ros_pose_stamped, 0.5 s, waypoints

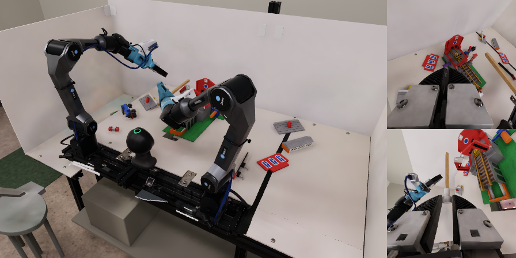R 220 39 341, 76 61 -22, 5 -40 -92, 22. L 389 169 346, 55 -55 -63, -56 -80 20, 0. Camera -543 -509 840, 71 40 -57, 49 -87 0
right_pose: {position: {x: 0.2197, y: 0.0395, z: 0.3405}, orientation: {x: -0.753, y: 0.209, z: -0.364, w: 0.507}}
right_gripper: {position: 0.0219}
left_pose: {position: {x: 0.3890, y: 0.1694, z: 0.3464}, orientation: {x: 0.873, y: -0.231, z: 0.373, w: 0.214}}
left_gripper: {position: 0.0000}

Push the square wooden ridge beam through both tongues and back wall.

right_pose: {position: {x: 0.2163, y: 0.0258, z: 0.3036}, orientation: {x: -0.766, y: 0.216, z: -0.324, w: 0.512}}
right_gripper: {position: 0.0000}
left_pose: {position: {x: 0.3875, y: 0.1380, z: 0.2826}, orientation: {x: 0.847, y: -0.234, z: 0.351, w: 0.323}}
